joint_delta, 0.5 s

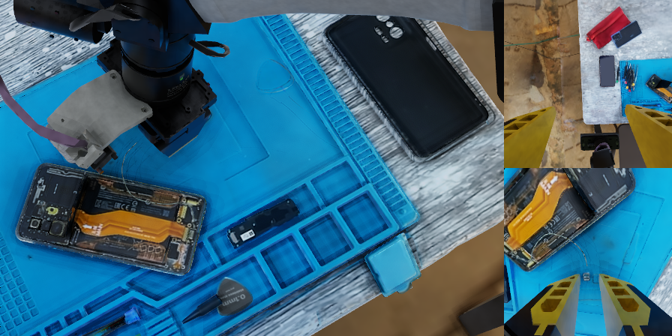R joints 47 140 122 -65 -7 -56, 329 -21 27, -2 17 -99, 98 22 2, 26. L joints 13 78 98 -84 6 12, 275 443 307, 46 -1 -89, -2 -100 0, 94. Camera 56 30 667, 28 -16 -95, -50 -87 0

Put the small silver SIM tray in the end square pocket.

R500509480511504500490 L500500500500500500501
